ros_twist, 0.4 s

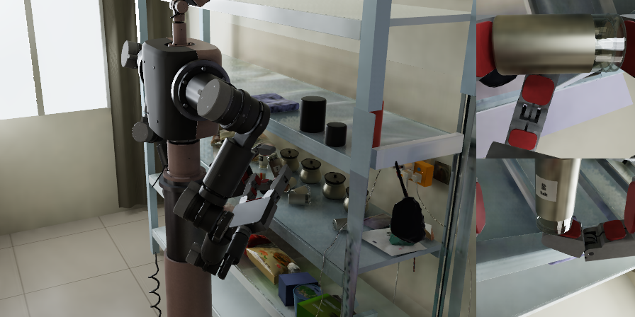R 293 -32 186, 68 65 35, -52 76 -40, 106. L 330 -6 207, 53 -74 41, -32 27 91, 67. Base. Camera -511 -1554 869, 38 86 -34, 91 -41 0

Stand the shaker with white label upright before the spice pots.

right_twist: {linear: {x: 0.000, y: 0.000, z: 0.000}, angular: {x: 0.00, y: 0.01, z: 0.00}}
right_gripper: {position: 0.106}
left_twist: {linear: {x: 0.001, y: 0.004, z: 0.012}, angular: {x: -0.03, y: 0.01, z: 0.00}}
left_gripper: {position: 0.015}
cmd_vel: {linear: {x: 0.000, y: 0.000}, angular: {z: 0.000}}
